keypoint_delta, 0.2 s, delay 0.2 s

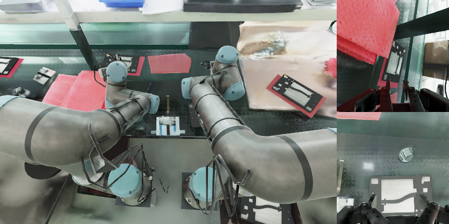R 210 787 558, -1 99 11, 100 0 6, 87. L -258 721 695, -19 66 72, -17 -75 64, 29. Camera 930, -1 87 50, 100 1 0

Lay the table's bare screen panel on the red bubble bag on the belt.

R501558524500500478499501483 L486490493500505496499498501
